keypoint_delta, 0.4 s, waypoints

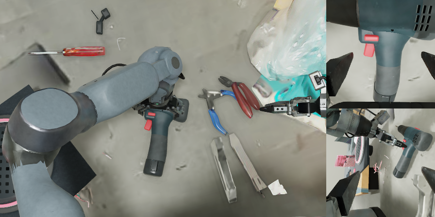R 246 1083 261, -93 36 5, 36 88 31, 83. L -12 1255 278, -1 99 -15, 100 0 -9, 88. Camera 1336, 0 97 23, 100 0 0

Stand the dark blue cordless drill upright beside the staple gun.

R500500500498496498502504501 L498556489493502502502500501
